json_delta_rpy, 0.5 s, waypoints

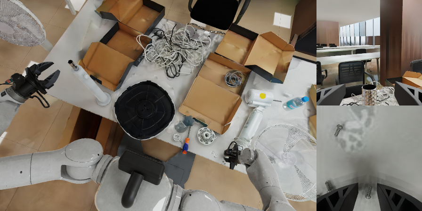R 279 -442 19, 0 18 -98, 100 4 0, 21. L 280 521 505, 89 -46 7, -46 -89 0, 59. Camera 100 -35 1120, 29 12 -95, 37 -93 0

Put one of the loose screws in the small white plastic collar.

{"right": {"position": {"x": -0.4, "y": 0.1, "z": -8.3}}, "left": {"position": {"x": 0.0, "y": 0.0, "z": 0.2}, "grip": 0.67}}
